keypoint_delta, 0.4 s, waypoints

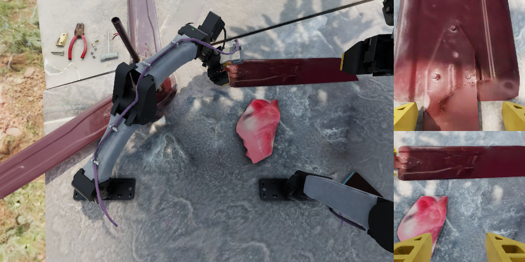R 348 336 249, -1 88 48, 100 -1 3, 42. L 114 620 413, 63 77 -1, 2 -2 -100, 71. Camera 637, -1 96 27, 100 1 0

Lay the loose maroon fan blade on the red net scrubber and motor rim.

R501500500504500499495500499 L496479502498503510497499501
